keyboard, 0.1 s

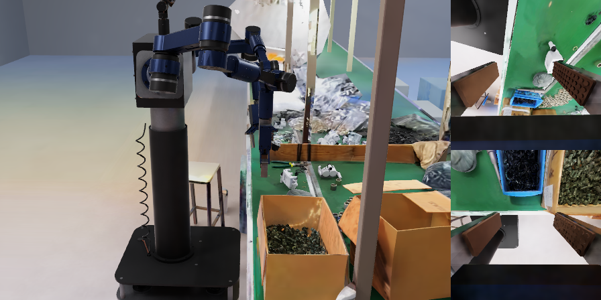R 133 650 1554, 0 100 0, -4 0 -100, 75. L 157 690 1928, 9 95 -30, 96 0 29, 75. Base. Camera 860, 0 34 94, 100 0 0

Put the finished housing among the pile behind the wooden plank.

B 5 0 0.0
